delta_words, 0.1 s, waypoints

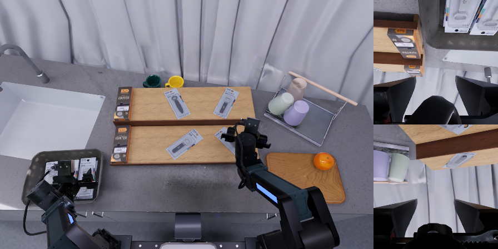R 214 807 413, 21 41 89, -97 -4 24, 67. L -395 845 256, -1 61 80, -100 4 -5, 60. Camera 1035, -1 88 47, 100 1 0

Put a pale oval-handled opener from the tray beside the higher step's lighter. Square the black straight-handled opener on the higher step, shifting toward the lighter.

R left 17 down 25 away 58 tipnear 8 cw 4 tipleft 2 close 10 L left 52 down 39 near 1 tipnear 11 tipleft 1 close 4
